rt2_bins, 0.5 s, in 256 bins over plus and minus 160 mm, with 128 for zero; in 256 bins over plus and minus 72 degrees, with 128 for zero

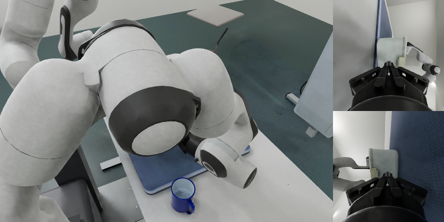R 432 -20 82, -32 92 -22, 7 -21 -98, 1. L 312 303 84, 33 -92 -21, 7 -19 98, 1. Camera 190 -562 740, 27 68 -68, 93 -38 0

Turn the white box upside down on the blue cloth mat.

0 128 128 128 128 128 128 252 128 128 127 128 128 128 255
